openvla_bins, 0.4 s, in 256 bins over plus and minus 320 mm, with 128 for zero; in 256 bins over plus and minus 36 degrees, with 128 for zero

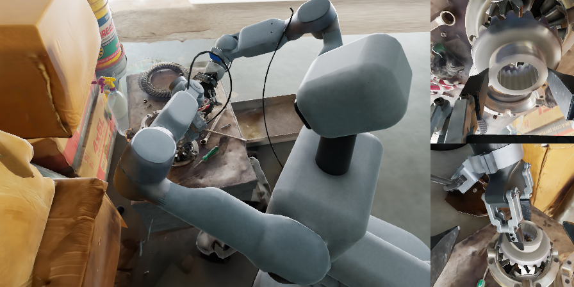R -86 -116 1056, -46 88 -15, -88 -41 24, 101. L -143 -33 1105, -20 36 91, -76 52 -38, 57. Camera 1016, 0 -61 -79

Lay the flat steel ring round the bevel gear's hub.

128 127 129 128 128 128 255 127 128 128 128 127 127 38
